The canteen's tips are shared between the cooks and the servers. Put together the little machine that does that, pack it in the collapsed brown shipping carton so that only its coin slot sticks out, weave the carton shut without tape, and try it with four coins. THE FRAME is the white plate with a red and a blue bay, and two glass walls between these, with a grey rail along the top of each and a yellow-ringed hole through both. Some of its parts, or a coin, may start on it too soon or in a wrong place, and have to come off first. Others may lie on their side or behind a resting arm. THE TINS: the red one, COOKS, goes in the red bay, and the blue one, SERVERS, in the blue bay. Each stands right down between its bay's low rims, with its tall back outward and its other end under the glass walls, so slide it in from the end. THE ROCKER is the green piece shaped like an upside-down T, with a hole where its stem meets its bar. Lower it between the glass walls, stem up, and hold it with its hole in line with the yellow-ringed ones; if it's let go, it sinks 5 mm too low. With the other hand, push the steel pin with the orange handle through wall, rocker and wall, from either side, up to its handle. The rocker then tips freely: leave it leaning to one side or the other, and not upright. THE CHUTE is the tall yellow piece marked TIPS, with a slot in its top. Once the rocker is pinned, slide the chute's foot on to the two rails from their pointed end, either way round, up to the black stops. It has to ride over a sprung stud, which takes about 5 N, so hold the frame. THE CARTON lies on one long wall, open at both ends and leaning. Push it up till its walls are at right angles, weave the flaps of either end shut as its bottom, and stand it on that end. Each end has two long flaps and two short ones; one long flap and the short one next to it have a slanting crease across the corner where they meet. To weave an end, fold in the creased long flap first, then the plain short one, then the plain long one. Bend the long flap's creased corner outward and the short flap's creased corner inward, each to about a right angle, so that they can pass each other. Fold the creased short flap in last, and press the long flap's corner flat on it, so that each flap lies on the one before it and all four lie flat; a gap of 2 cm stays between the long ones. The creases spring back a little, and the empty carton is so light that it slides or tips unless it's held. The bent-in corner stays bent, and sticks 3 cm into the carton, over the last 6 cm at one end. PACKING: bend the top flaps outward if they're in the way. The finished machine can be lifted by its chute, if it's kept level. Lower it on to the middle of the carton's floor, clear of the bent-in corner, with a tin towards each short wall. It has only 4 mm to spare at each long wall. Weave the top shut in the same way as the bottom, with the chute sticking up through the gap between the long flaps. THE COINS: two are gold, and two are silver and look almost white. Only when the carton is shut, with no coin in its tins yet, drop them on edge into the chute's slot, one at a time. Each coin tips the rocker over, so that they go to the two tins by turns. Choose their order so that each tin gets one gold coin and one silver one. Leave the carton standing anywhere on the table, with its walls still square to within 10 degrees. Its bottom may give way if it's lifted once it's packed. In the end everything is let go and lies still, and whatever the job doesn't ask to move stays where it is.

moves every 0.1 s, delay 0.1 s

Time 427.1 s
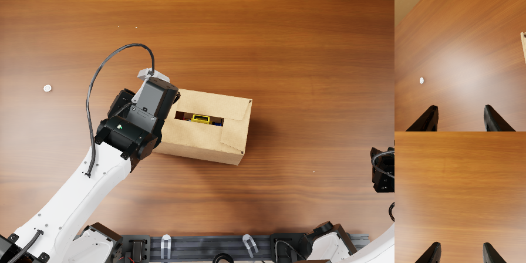C573 R604680301497564577600501503035 L460678329465570563576561475039

L441499532471512520500
L440499534470514516506
L440500536469515513506
L438502537468517508505
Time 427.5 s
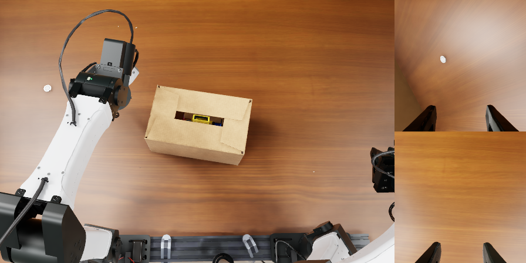C573 R604680301497564577600501503035 L437682337451579536560561447043

L438504538468518505500
L437509538469520500500
L438513538471521497500
L442517536474522494500
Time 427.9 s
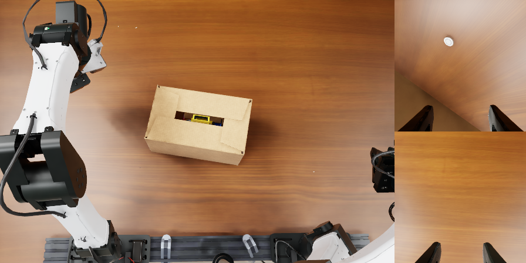C573 R604680301497564577600501503035 L417685344449585510550539423046

L446518534476521492500
L459518529482518492500
L469519526488515494500
L484523520494511495500
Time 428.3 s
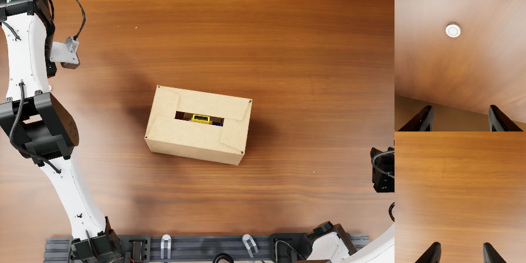C573 R604680301497564577600501503035 L396694353456589487536505407046

L493527517498507497500
L499519511501504497500
L499511509502502498500
L501506505
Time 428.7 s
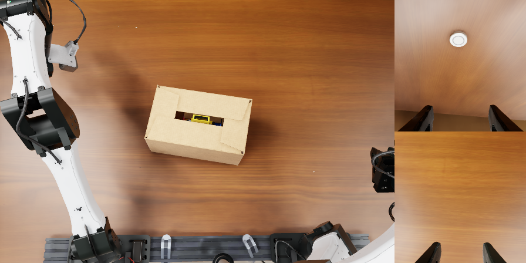C573 R604680301497564577600501503035 L393700355457589485529498404046

L500504505
L500504505502499498500
L500504505502499498500
L500503506503499498500
L500503507503499499500
L500503506503499499500
L500503506503499499500
L500503505503499498500
L500503505503499498500
L500503505503499498500
L499518505503499499500
L499531504503499499500
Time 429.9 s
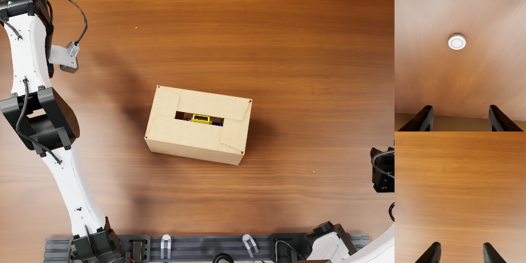C573 R604680301497564577600501503035 L393701355457589485528497404046

L500525499
L499514500
L497509504504499500500
L498510503504499500500
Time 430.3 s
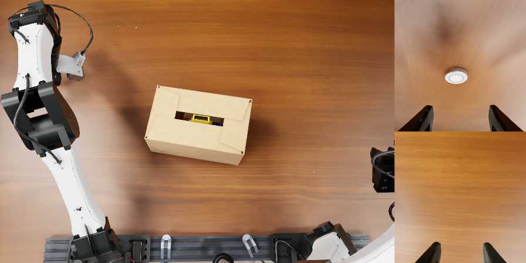C573 R604680301497564577600501503035 L393714355458589484528496404046

L498505503504499500500
L499503503504499500500
L498501505504499500500
L498500505504499500500
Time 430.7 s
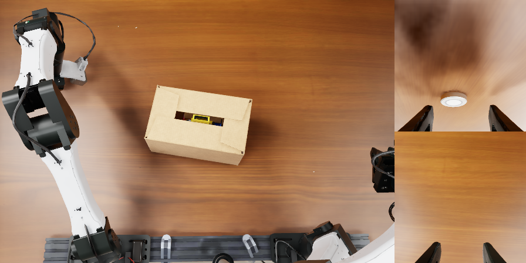C573 R604680301497564577600501503035 L393720355458589484528496404046

L498500505504499500500
L498502504503499499500
L498502504503499499500
L498504504503499500500
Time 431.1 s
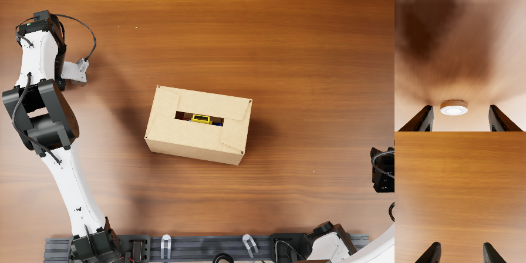C573 R604680301497564577600501503035 L393721355458589484528497404046

L499503504
L499501503
L499501503
L499501503
L499501503
L500501503
L499501503
L500501503
L500501502
L500501502
L500501502
L500501502
L500501502
L500501502502500499495
L500501502502500499495
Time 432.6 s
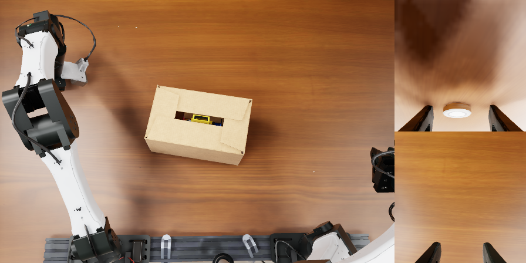C573 R604680301497564577600501503035 L393722356458589485528498404045

L500501501501500499492
L500501501501500499492
L500501501501499499492
L500501501501499499492
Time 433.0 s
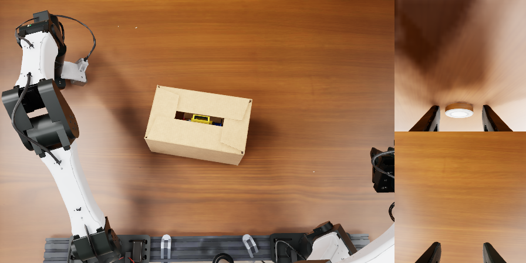C573 R604680301497564577600501503035 L392722356457589486528499404036

L500500501501499499492
L501500501501499499492
L501501502501499499492
L500501502502499499492
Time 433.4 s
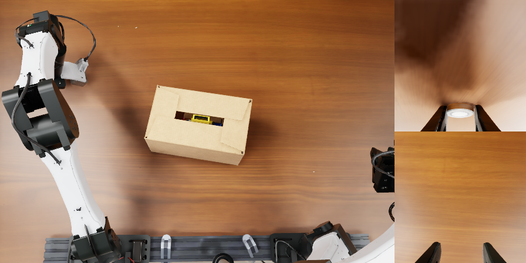C573 R604680301497564577600501503035 L392722356457589486528498404023

L500501502502499499492
L501501502501499499495
L501500502501499499495
L499473507505499500506
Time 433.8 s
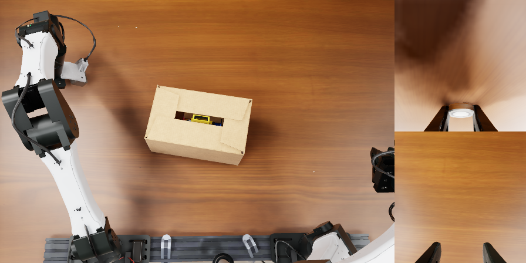C573 R604680301497564577600501503035 L392722356457589486528498404021

L497446511508499501500
L501437509509498501500
L505437507511497502500
L520444498516494504500
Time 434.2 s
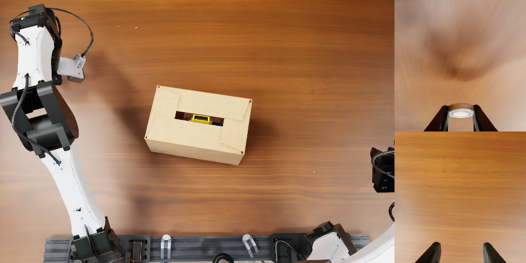C573 R604680301497564577600501503035 L393714355458590484528496404021

L532448496523491505500
L549449487528487506500
L561450484532485507500
L566455480534482505500
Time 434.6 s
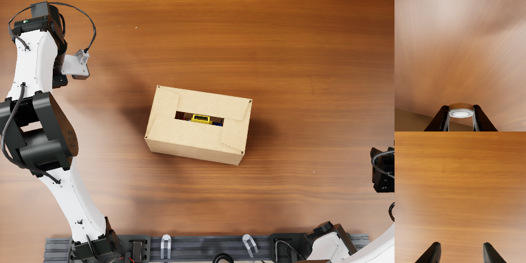C573 R604680301497564577600501503035 L403702350455589498535516408021

L566459477536480503500
L564464476538480499500
L564467476540481496500
L564467476541482490500
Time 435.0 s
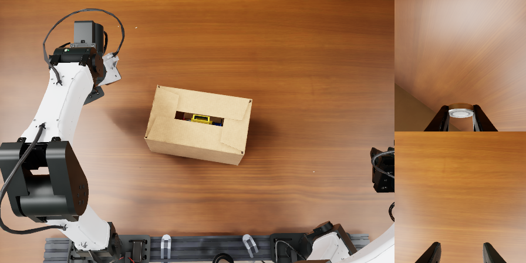C573 R604680301497564577600501503035 L427692341452585522545546423021

L565466475541483486500
L565466475540485481500
L565468476539486477500
L563470476536487472500
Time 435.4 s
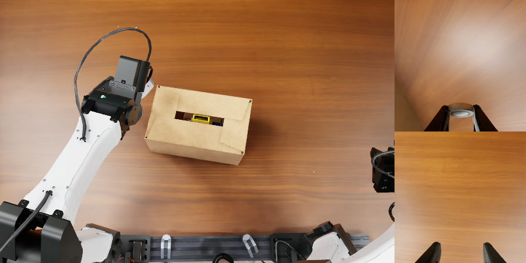C573 R604680301497564577600501503035 L448685333458578547556563446021

L562472476534489469500
L560474476530490465500
L559476476527491462500
L558479477523491460500
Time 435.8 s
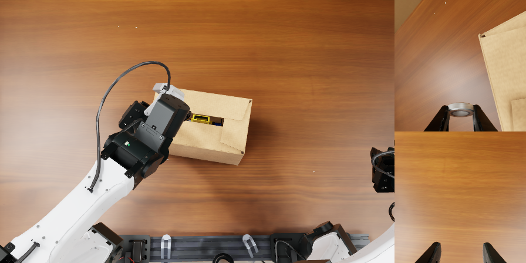C573 R604680301497564577600501503035 L473678323480566573577556470021

L557483476520492458500
L550487478515492460500
L544489480512493462500
L533492486509493469500
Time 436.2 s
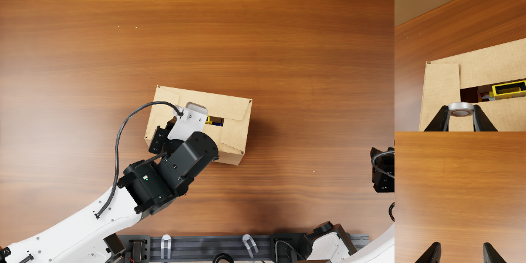C573 R604680301497564577600501503035 L494676315504554584594526479021

L525496491507494475500
L513506500505495484500
L507516507503496491500
L502515506501497497500
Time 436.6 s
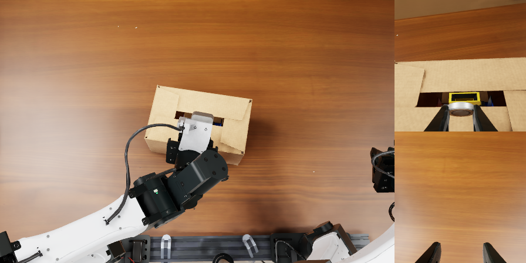C573 R604680301497564577600501503035 L502676313514546588598504483021

L500506503
L500497502501498498500
L500495503501498497500
L500494503501498497500
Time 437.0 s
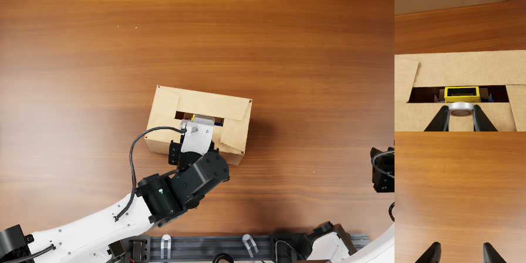C573 R604680301497564577600501503035 L503681313514546588598504483021

L500494503501498497500
L500494502501498497500
L501494502501498497500
L501494502501498497500
L501494502501498497500
L501494502501498498500
L501494502
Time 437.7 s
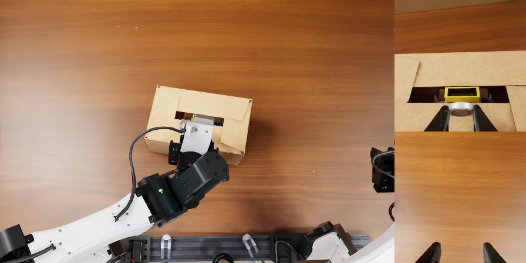C573 R604680301497564577600501503035 L503681313513546588599503483021

L501494502
L502495513
L503495521
L504494520
L508495515502501498500
